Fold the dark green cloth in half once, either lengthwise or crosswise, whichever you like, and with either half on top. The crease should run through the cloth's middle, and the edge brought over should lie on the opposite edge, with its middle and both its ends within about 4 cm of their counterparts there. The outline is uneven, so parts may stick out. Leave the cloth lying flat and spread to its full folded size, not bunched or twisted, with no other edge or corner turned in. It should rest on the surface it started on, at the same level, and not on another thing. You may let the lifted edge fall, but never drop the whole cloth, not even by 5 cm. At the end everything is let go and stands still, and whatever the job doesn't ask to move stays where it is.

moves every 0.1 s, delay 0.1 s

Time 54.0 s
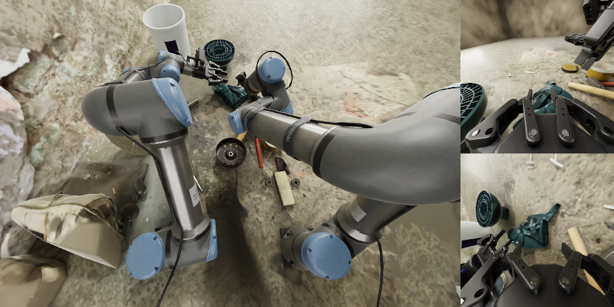C567 R517657402480584550559551437088 L496660430592538508507504400050

hold
hold
hold
hold
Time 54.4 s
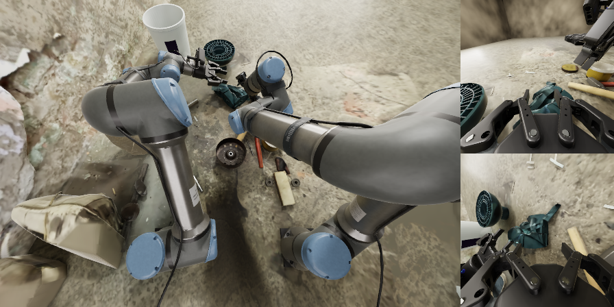C567 R517657402480584550559551437088 L496660430592538508507504400057

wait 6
L494490499
L487479499
L478471500
L475472501
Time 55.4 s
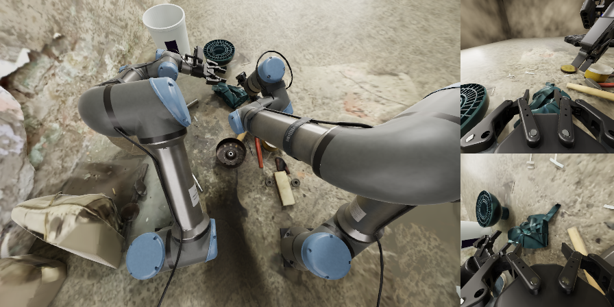C567 R517657402480584550559551437088 L494657429592538508507504400057

L477480500500500502500
L481486500500500504500
L483491500500500505500
L483491501500500505500
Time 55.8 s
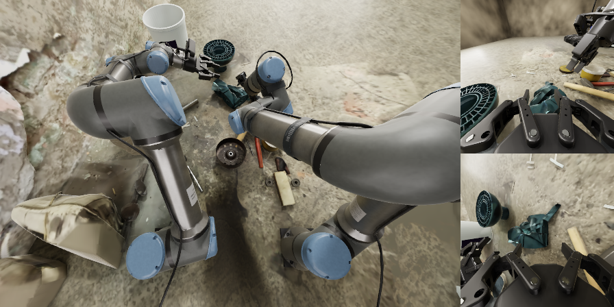C567 R517657402480584550559551437088 L486651429591540507506504400057

L483491501499500505500
L487491501499500504500
L486492500500500504500
L486492500500501504500
